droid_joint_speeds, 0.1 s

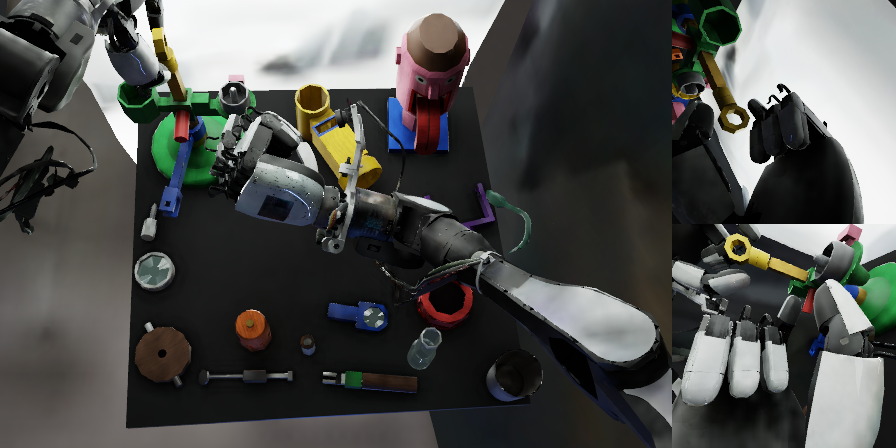R joints -32 -102 110 -41 66 -108, 567 83 144, 69 49 -54, 25 -85 -46, 20, tips 42 89 60, 44 44 65, 24 70 -1, 38 69 -17, 50 68 -32. L joints -9 -70 92 29 32 29, 617 178 224, 5 -50 -86, 100 9 0, 44, tips 22 -102 77, 21 -31 79, 20 -72 15, 37 -71 4, 53 -69 -8. Camera 150 -3 854, 37 -2 -93, -3 -100 0

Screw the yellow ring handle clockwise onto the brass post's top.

[0.00, 0.00, 0.00, 0.00, 0.00, 0.00, 0.73, 0.000, 0.000, 0.000, 0.000, 0.000, 0.000, 0.000, 0.000, 0.000, 0.000, 0.000, 0.000, 0.000, 0.000, 0.000, 0.02, -0.10, -0.26, 1.12, 0.66, -1.27, 0.48, 0.000, 0.000, 0.000, 0.000, 0.000, 0.000, 0.000, 0.000, 0.000, 0.000, 0.000, 0.000, 0.000, 0.000, 0.000]
